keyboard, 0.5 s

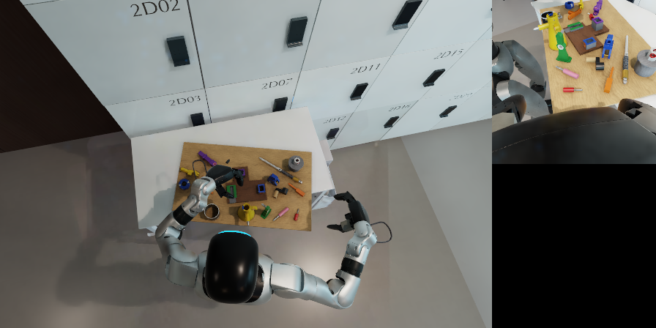R 312 1024 225, -80 57 21, 30 7 95, 95, tips -32 27 135, -36 137 126, -55 42 57. L -21 1027 299, 60 67 -43, 59 -1 81, 41, tips 29 57 129, 33 108 128, 56 43 50. Camera 1181, 1 93 36, 100 -1 0

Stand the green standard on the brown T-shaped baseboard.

R> d1 L> d55 r28 s8 i7 e1 j8 x9 thumb -1 2 0 index -1 -2 0
